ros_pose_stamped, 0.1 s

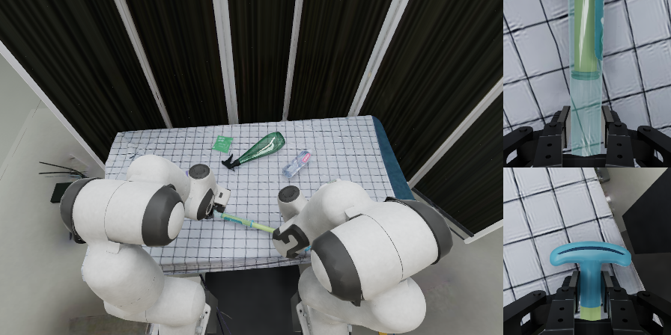R 247 -199 48, -12 -25 -96, -95 32 4, 19. L 370 169 43, 0 1 -100, -96 29 0, 27. Camera -88 -13 1099, 54 1 -84, -1 -100 -2
right_pose: {position: {x: 0.2468, y: -0.1989, z: 0.0480}, orientation: {x: 0.580, y: -0.803, z: 0.066, w: 0.122}}
right_gripper: {position: 0.0192}
left_pose: {position: {x: 0.3696, y: 0.1689, z: 0.0427}, orientation: {x: -0.594, y: 0.804, z: 0.004, w: 0.002}}
left_gripper: {position: 0.0270}

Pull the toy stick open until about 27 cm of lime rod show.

right_pose: {position: {x: 0.2660, y: -0.2219, z: 0.0507}, orientation: {x: 0.601, y: -0.787, z: 0.070, w: 0.121}}
right_gripper: {position: 0.0002}
left_pose: {position: {x: 0.3778, y: 0.1920, z: 0.0493}, orientation: {x: -0.608, y: 0.794, z: 0.000, w: -0.001}}
left_gripper: {position: 0.0004}
